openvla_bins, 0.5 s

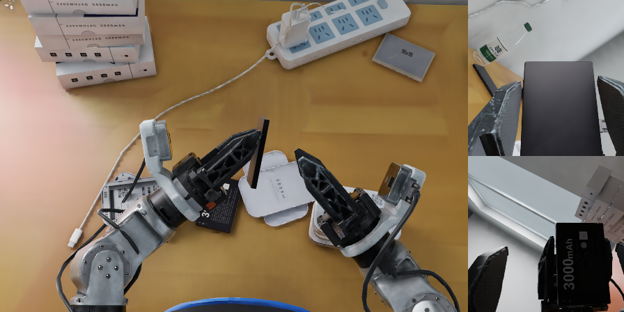R 76 5 615, -62 -78 -7, 3 -11 99, 72. L 21 -20 637, 77 -64 -4, 7 14 -99, 48. Camera 739, 0 -43 -91

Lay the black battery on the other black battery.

119 128 129 128 128 125 223 126 127 124 125 136 121 106
